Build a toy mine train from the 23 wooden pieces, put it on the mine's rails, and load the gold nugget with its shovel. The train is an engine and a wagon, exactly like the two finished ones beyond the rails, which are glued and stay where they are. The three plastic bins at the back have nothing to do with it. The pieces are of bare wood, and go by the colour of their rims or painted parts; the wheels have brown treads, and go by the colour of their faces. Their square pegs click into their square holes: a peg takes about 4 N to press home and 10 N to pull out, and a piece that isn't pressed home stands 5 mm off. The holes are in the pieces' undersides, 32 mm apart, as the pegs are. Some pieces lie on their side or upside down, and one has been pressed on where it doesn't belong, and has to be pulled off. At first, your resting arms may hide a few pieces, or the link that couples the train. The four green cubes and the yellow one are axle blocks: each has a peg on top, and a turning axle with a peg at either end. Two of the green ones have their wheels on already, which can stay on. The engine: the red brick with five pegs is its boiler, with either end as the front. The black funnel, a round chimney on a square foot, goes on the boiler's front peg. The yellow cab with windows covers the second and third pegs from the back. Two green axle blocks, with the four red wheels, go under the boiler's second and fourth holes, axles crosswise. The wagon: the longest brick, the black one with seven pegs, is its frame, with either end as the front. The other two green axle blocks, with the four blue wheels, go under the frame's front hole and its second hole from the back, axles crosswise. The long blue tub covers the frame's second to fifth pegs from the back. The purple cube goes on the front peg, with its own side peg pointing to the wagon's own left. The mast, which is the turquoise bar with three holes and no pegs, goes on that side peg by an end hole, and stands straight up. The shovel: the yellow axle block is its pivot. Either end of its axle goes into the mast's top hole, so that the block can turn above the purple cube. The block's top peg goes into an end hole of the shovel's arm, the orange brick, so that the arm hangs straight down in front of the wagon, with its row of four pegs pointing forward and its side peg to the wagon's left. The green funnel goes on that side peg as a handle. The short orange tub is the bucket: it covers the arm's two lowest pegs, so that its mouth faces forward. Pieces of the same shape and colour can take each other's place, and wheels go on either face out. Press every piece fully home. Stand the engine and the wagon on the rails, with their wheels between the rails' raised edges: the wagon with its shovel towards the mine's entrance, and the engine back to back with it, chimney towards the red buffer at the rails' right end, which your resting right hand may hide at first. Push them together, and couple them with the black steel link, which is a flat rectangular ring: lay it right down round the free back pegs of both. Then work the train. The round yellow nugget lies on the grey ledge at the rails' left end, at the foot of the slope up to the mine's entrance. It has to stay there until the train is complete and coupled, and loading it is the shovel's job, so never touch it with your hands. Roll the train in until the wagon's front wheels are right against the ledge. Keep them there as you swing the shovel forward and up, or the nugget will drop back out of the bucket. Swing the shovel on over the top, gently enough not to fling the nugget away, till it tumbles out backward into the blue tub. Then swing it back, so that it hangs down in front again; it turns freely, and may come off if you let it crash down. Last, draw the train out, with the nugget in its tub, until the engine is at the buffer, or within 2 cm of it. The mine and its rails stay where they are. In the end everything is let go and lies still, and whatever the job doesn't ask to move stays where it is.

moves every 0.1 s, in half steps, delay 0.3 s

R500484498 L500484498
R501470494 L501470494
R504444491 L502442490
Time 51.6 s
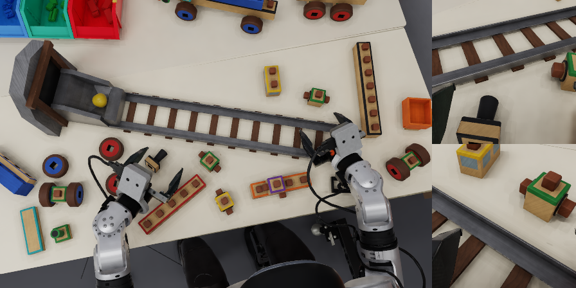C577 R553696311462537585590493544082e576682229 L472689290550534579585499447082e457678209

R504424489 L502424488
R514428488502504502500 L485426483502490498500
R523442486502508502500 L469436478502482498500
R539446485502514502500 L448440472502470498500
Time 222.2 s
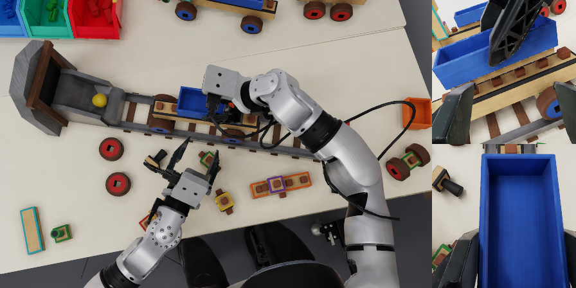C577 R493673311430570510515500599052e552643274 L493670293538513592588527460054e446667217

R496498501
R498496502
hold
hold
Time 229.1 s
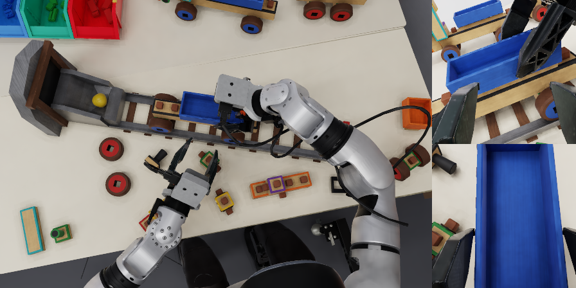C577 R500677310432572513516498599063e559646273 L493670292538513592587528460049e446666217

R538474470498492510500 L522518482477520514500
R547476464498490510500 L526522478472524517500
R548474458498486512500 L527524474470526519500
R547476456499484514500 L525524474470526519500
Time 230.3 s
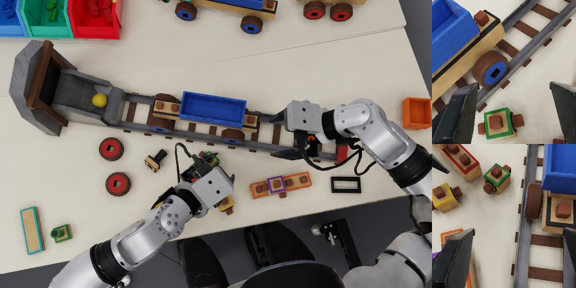C577 R525672293423563498499503600063e586644259 L504677283558554561557527422049e444654230

R530528461503486517500 L523538476465522522500
R526528466503486515500 L521540475468520521500
R520518481504492509500 L511530484477514516500
R517516487503494507500 L508526487481510513500
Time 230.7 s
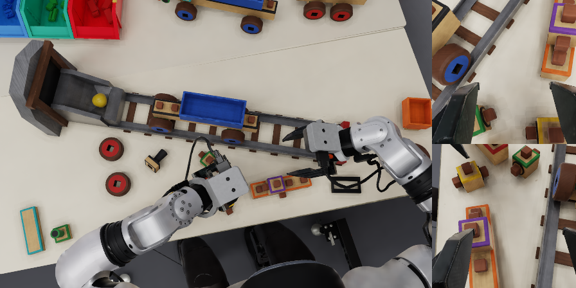C577 R532678285419558490490504599063e592646252 L509681278559570541540518410049e447652239

R517518485501496504500 L512522492484510511500
R517522485501496504500 L515518495486510512500
R513520486e505518485 L511516498488508510500
R512514492500498502500 L504512499490506508500
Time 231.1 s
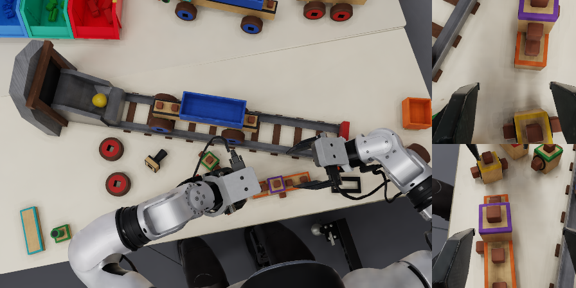C577 R535682280417553485484502599063e594648249 L513687275555580524530508405049e451652245

R509508496 L504510501493504507500
R511506498502500502500 L506506501495504505500
R509512494 L508508501495504505500
R510514492499500504500 L508508503495504505500
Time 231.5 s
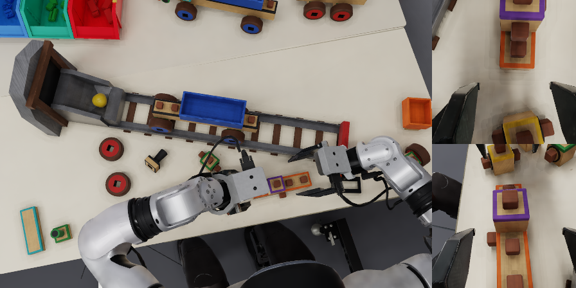C577 R536685277416552482481503598063e594650246 L515690273552584515524503403049e455652249

R507512493 L509508504495504505500e513484517
R507508495 L505504505497502504500e508484512
R507504497 L504500503
R506502499
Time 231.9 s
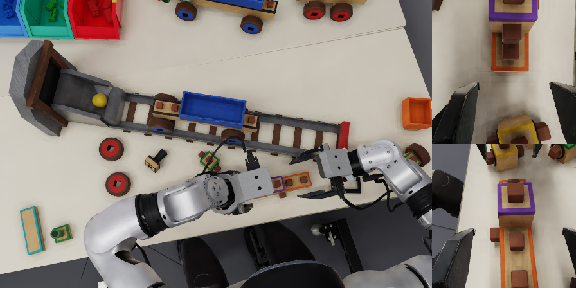C577 R537687276416551482480502598063e594651246 L516692272550586510520500402049e457651251

R506502501 L501496504
R506502501 L501494504
R506502501 L501494506
L501494506
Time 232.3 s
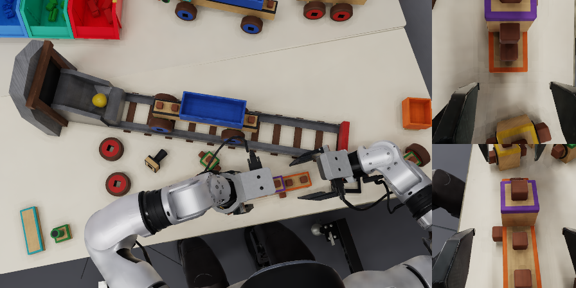C577 R537688276416550481479501598063e594652245 L516693272549587508519499402049e457650252

L501496504
hold
hold
hold
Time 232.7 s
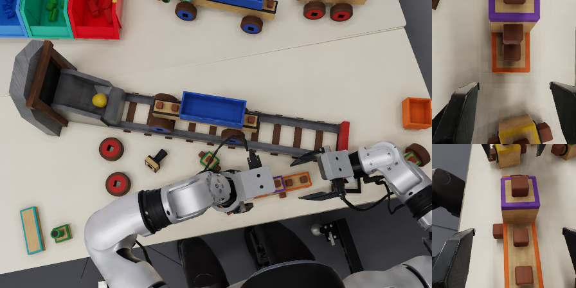C577 R538688276416551482480502598063e595652245 L516692272549587509520499402049e457650252

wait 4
R494502499502498500484 L504506501
R488504498502498502484 L508510501
R484508499502498502490 L508514503
R482510497 L506518503
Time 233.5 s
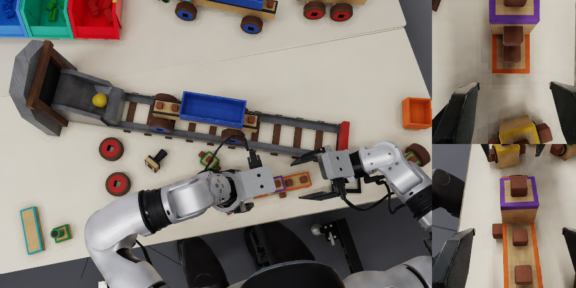C577 R538688276415550482480502598061e594652245 L517692272549586509519499402049e458650252

R482510497502498500500 L506520503
R483512495 L508520503
R481510494502498500500 L508520503
R483512495 L506520503502500502500
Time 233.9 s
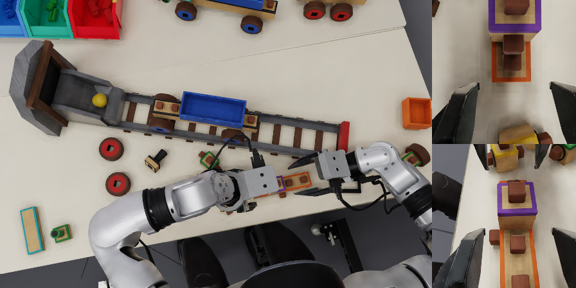C577 R536689276415549482480501598048e594653246 L518693273550586508519499402049e459651253

R483512495 L506520503
R483512495 L506520501
R481512494500498500500 L506520501
R481510492 L506522501
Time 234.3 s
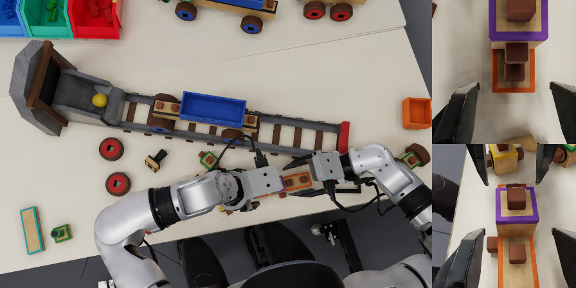C577 R534690276414549483480500598048e593654246 L520696273550586509519499402049e460652253

R483510493 L506520501
R483510493 L506520501
R481512492 L506520501
R481512492 L506520501
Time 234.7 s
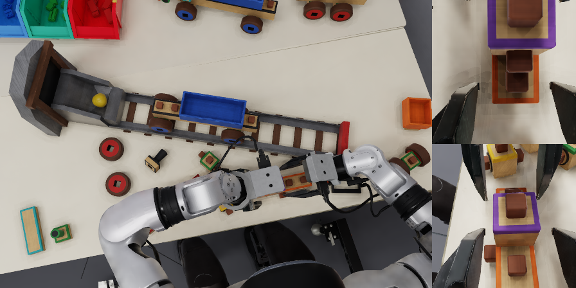C577 R531691275414548483480500598048e592656247 L522698274549587509519499402049e462654254

R481512492 L506520501
R481512492 L506520501
R487508494 L504516499
R493504495 L500510498
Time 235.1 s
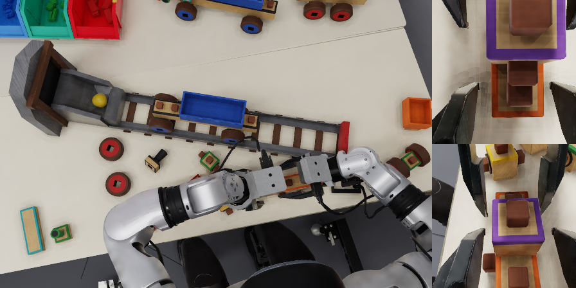C577 R529693275414548483480500598048e592657247 L523701274549587509519499402049e463655254

R495502495 L498506498
R495502495 L500506498
R495502495 L498506498
R495502495 L498506498
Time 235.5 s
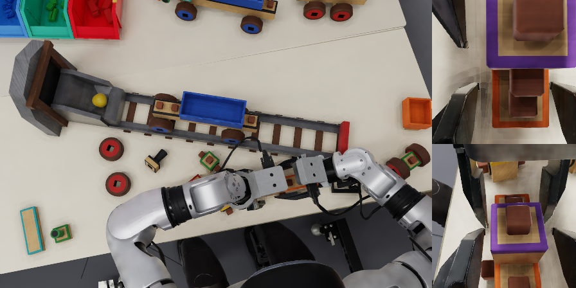C577 R527694275414548483480500598048e591658247 L524703275549587509519500402049e464656254

R496502497 L498504498
hold
hold
hold
hold
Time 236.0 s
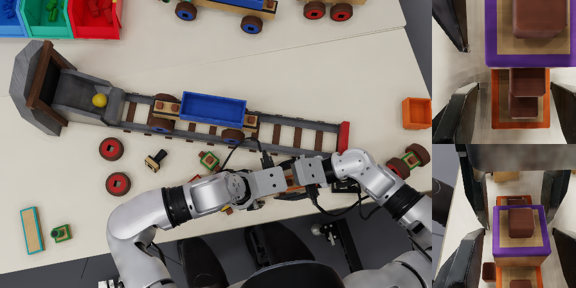C577 R527694274415549482479500598048e591658248 L524703274549587509519500402049e464656254

R500500500502500502460 L500500498500500500460
R500500500502500500460 L500500498500500500460
R500500500500500500465 L500498500500500500465
R500500500500500500470 L500498500500500500470
R500500500500500500470 L500500500500500500470
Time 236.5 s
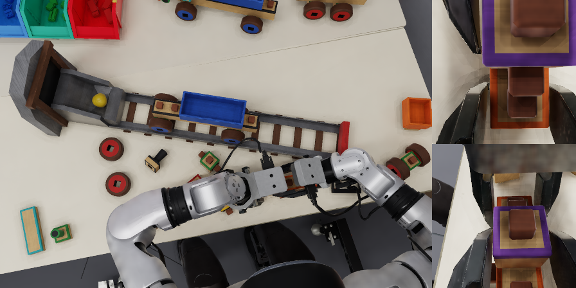C577 R527694274415549482479499598033e591659248 L523703274549587509519500402033e464657254

R500500500500500500470 L500500500500500500470
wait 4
R498494502502500502490 L494506497497500504490
R493486503505498507490 L489512494497498506490
R491480504506498509490 L483518493494498509490
R487474506508496512490 L477524490492498511490
R484468507510496514490 L476526487492498513490
R482462509510496514490 L474530485491496515490
R482460509510496514490 L474528485491496515490
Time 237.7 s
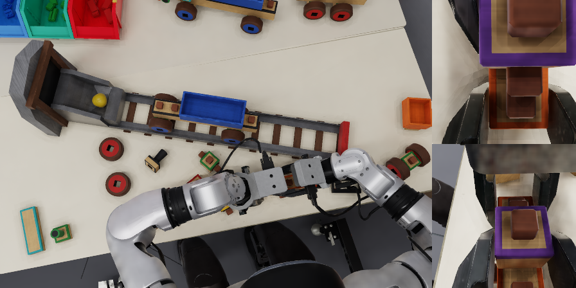C577 R527694274414548482479499598031e591659248 L523703274549587509519500402031e464657254

R482458509510496514490 L474528485490496512490
R482454507510496514490 L476528486490498512490
R482452507512496514490 L476526486490498512490
R489468506506500509490 L484518489494498509490
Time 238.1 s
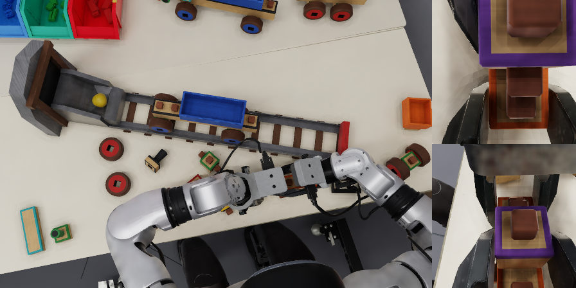C577 R526694274415549482479499598031e591659248 L523703274549587510519500402031e464656254

R504492499498502498490 L489512492495498505490
R506496499 L491512492495500505490
R506498499496502497490 L493512493495500503490
R506500499494502497490 L494508497498500502490
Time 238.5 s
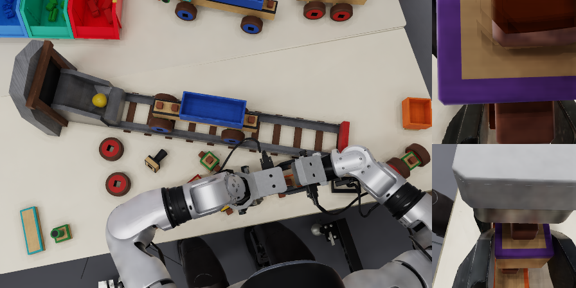C577 R524688275412545482477494597031e591657248 L523703274548587509519500402031e464656254

R508502499495502495490 L498504498500500500490
R509504497495502495490 L500500500
R507504495495502495490 L504496503500500498490
R505504497 L504498501
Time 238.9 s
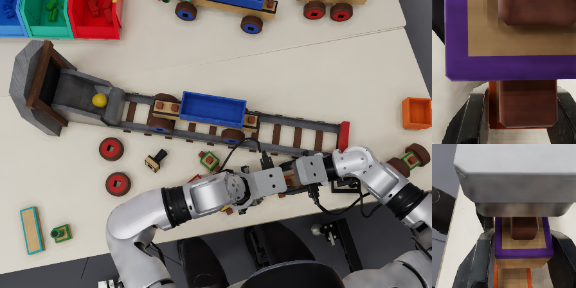C577 R526688275413547483478496598031e592656248 L523703274548587509519500402031e464656254

R503502496
hold
hold
hold
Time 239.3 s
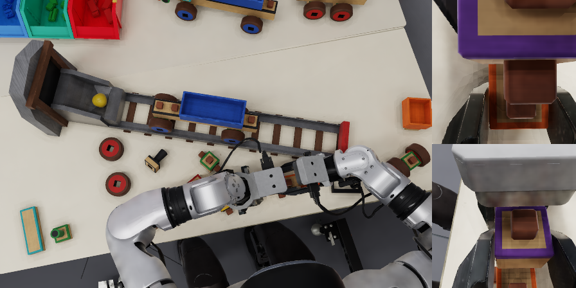C577 R527689275414549483479498598031e592656248 L523703274548587509519500402031e464656254

R508496499 L502498502502500498514
R516492501 L502498500502500500514
R528486505 L494486499500500500512
R535480510 L485472495
R525482511 L471450491
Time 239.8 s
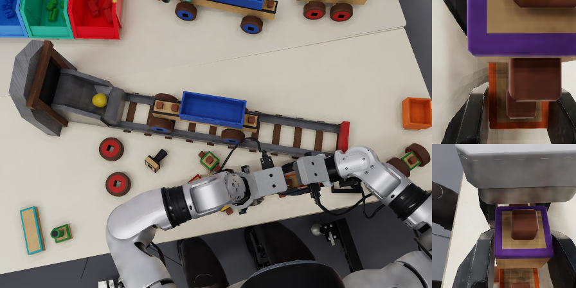C577 R527689274415549482479500598031e592655248 L523703274549587509519500402037e464656254

R511488508 L466434488
R501494504 L462428477503492496500
R501496504 L463432467503484492500
R501496504 L460432462506478491500
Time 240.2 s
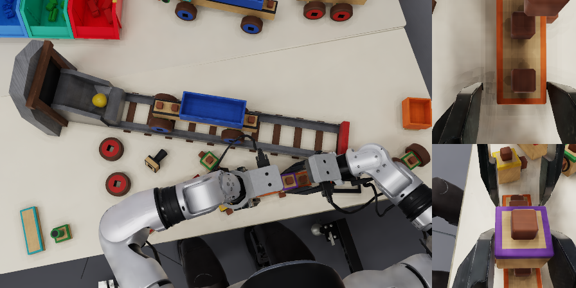C577 R532687275415549482479500598031e594653246 L520698275548587511520501402043e461653253

R501496504 L457430466506478491500
R501496504 L457430468508478491500e447444446
L474454475503486492500e463452459
L474460495508490491500
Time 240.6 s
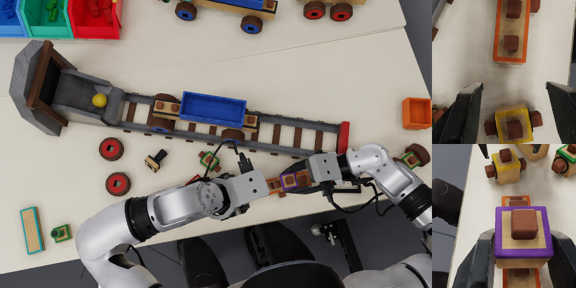C577 R532687275415549482479500598031e594653246 L512686271550584519530503405043e453649248

L467462512512494492500
L450452530519490493500
L452458550525496494500
L456472565527504495500
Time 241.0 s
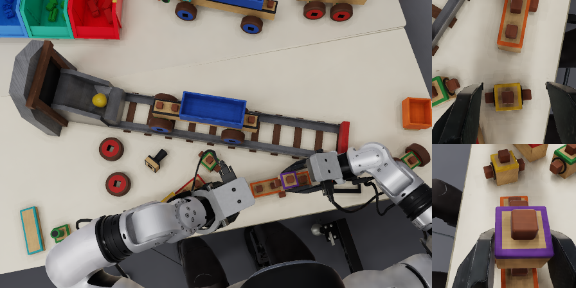C577 R532687275414548482479500598031e594653246 L506677268552581527539506408043e446642240

L453478579533506498500
L444486583537506499500
L443494579537508497500
L447502568531508497500
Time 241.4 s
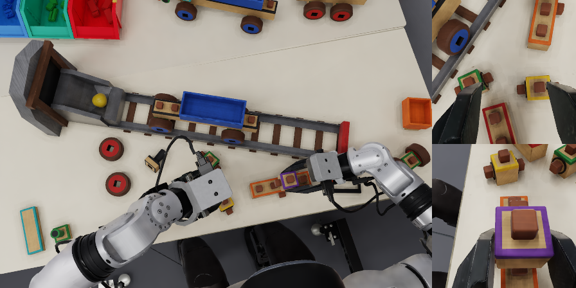C577 R532687275414548482479500598031e594653246 L499671275555575537539515409043e442641232

L443502559533506496500
L432506551534504492500
L438508540530502493500
L433498522532498490500
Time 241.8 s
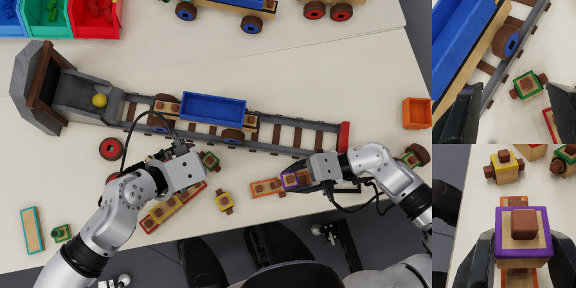C577 R532687275414549482479499598031e594653246 L490671287560564548537531412043e441644227

L426500505531494485500
L425500497529492485500
L426490491527486485500
L429490477523484484500
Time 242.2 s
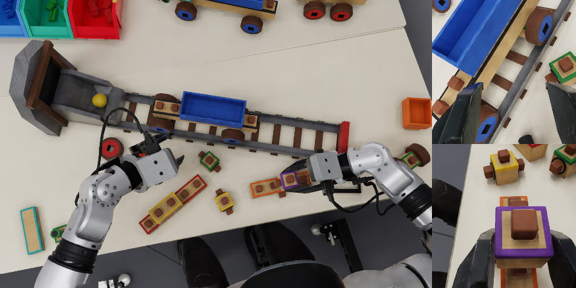C577 R532687275414549482479499598031e594653246 L479674292563553557539542418043e440647222

L426492468518480479500
L429488465518478479500
L428490460514476480500
L432490459511476482500
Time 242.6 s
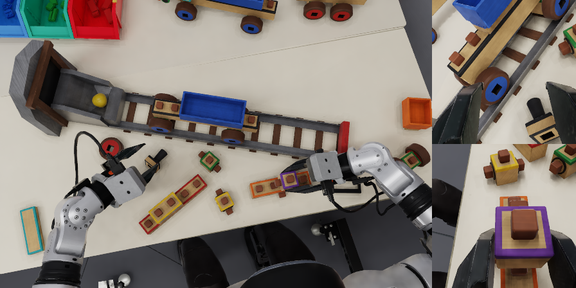C577 R532687275414549482479499598031e594653246 L466677288562540567550546427043e440647214

L433490457511472482500
L431494455508470481500
L436496458505472483500
L436496458503470482500
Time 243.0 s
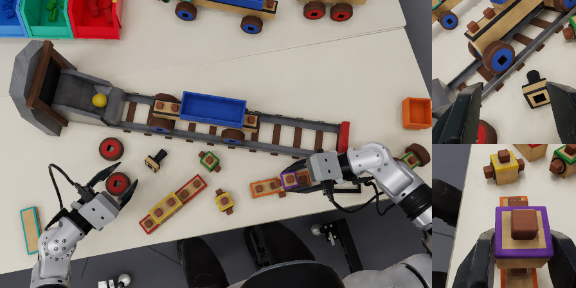C577 R532687275414548482479499598031e594653246 L456678280557529577564543436043e440646208

L436504452501468484500
L443506457499472486500
L441506457499470486500
L436512450493468484500
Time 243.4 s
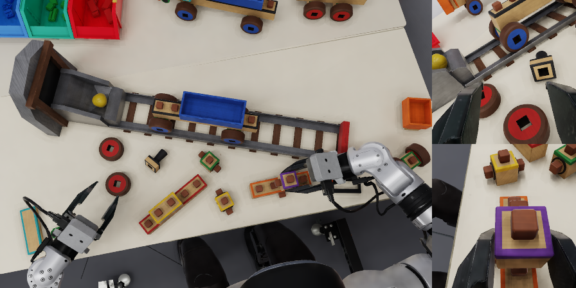C577 R532687275414548482479499598031e594653246 L446679271546523586578536448043e441645203

L445512455492472486500
L445512457492470486500
L440518452488464486500
L450518460490470490500
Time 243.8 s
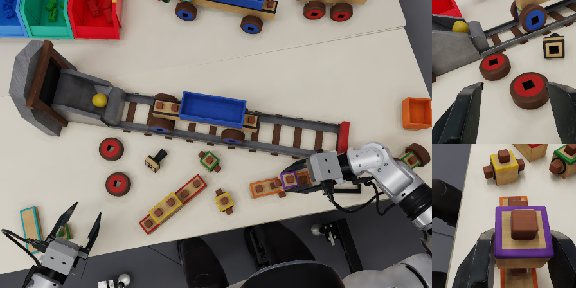C577 R532687275414548482479499598031e594653246 L437681263534522592588527461043e442644198

L448518460488470490500
L443524455484466487500
L433534445479458484500
L433536445479458484500
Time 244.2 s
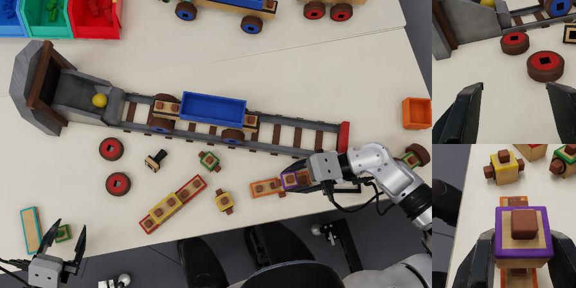C577 R532687275414548482479499598031e594653246 L429683257520523595595519475043e443643196

L434536447476456486500
L438536450476458487500e508492479
L456528462481470491500e508496481
L465522471483476493500
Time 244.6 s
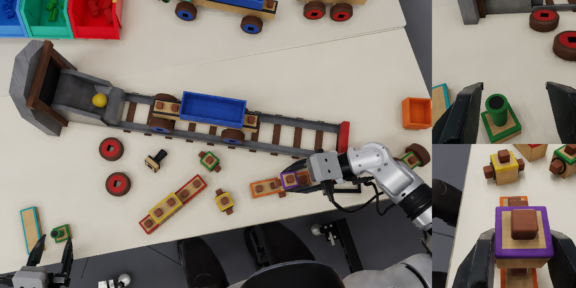C577 R532687275414548482479499598031e594653246 L420687250503530595599508494043e444643193

L466522474483480495500
L465524467483478495500
L471522470485480495500
L476518473487482496500e507500485
